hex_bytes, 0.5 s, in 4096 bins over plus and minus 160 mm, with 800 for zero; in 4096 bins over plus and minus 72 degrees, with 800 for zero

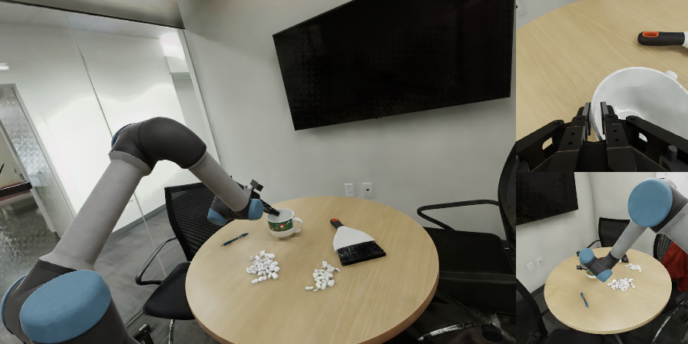R -31 466 1031, 66 72 23, 31 1 -95, 12. Camera 559, -6 25 97, 97 23 0

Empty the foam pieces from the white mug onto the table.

7F080481B80780180382A
